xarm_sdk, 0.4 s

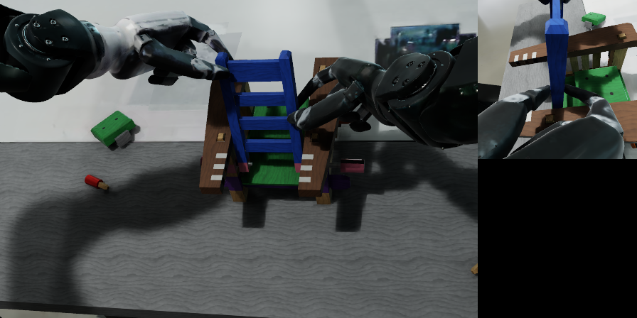R 471 -53 154, -10 83 -54, 98 -3 -21, 14, tips 3 93 172, 5 132 183, -7 91 119, -28 92 121, -46 95 119. L 485 15 215, -10 -87 -48, 98 0 -20, 13, tips 14 109 162, 16 147 169, 22 103 108, 41 105 108, 58 110 105. Camera -27 -184 720, 58 25 -77, 16 -97 -19
right.set_servo_cartesian([470.6, -52.7, 154.3, -158.4, -54.3, 70.6])
right.set_gripper_position(124)
right.move_thumb(2.5, 93.0, 171.5)
right.move_index(5.2, 131.7, 183.4)
right.move_middle(-7.4, 90.6, 119.1)
right.move_ring(-27.5, 92.3, 121.5)
right.move_little(-45.9, 95.0, 119.3)
left.set_servo_cartesian([484.9, 14.8, 214.6, -157.2, 58.4, 109.7])
left.set_gripper_position(113)
left.move_thumb(13.6, 108.5, 162.4)
left.move_index(16.0, 147.2, 168.8)
left.move_middle(21.7, 102.8, 107.9)
left.move_ring(41.3, 105.4, 108.4)
left.move_little(57.9, 109.9, 104.6)

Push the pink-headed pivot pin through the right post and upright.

right.set_servo_cartesian([470.4, -52.9, 154.1, -158.4, -54.3, 70.6])
right.set_gripper_position(276)
right.move_thumb(2.5, 90.0, 172.5)
right.move_index(4.9, 136.9, 184.7)
right.move_middle(-7.3, 90.6, 119.1)
left.set_servo_cartesian([485.2, 15.0, 214.6, -156.9, 58.5, 110.1])
left.set_gripper_position(0)
left.move_index(16.0, 147.0, 168.8)
